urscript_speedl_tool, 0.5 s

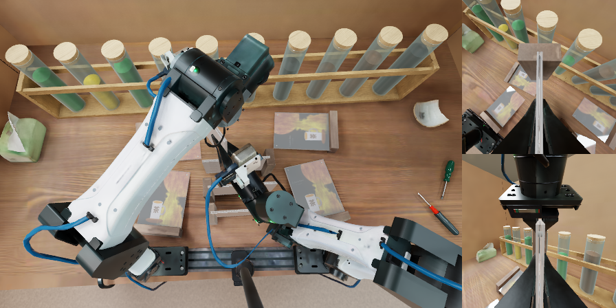R -28 500 194, -56 -22 80, 82 1 57, 6. L -76 471 265, -34 80 49, 83 1 56, 6. Camera 786, 0 95 31, 100 0 0

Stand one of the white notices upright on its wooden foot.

speedl(in_tool([-0.026, 0.059, -0.014, 0.12, -0.29, -0.06]), a=5) # right
rq_move(255) # right
speedl(in_tool([-0.029, 0.049, 0.042, -0.02, -0.29, -0.13]), a=5) # left
rq_move(255) # left
